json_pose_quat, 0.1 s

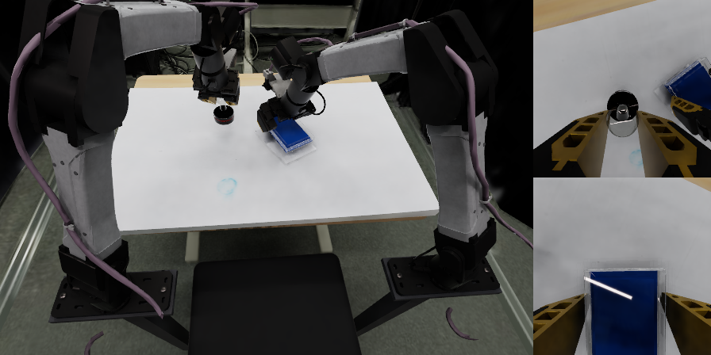R 429 -34 43, 38 20 -90, 46 -89 0, 86. L 425 118 117, 34 -6 -94, -20 -98 -1, 32. Camera -158 59 579, 59 -6 -80, -7 -100 3
{"right": {"position": [0.429, -0.034, 0.043], "rotation": [0.053, -0.949, -0.229, -0.213], "gripper": 0.086}, "left": {"position": [0.425, 0.118, 0.117], "rotation": [0.014, 0.980, -0.097, 0.175], "gripper": 0.032}}

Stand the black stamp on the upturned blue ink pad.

{"right": {"position": [0.418, -0.031, 0.026], "rotation": [0.047, -0.950, -0.239, -0.197], "gripper": 0.074}, "left": {"position": [0.426, 0.117, 0.118], "rotation": [0.017, 0.980, -0.099, 0.174], "gripper": 0.019}}
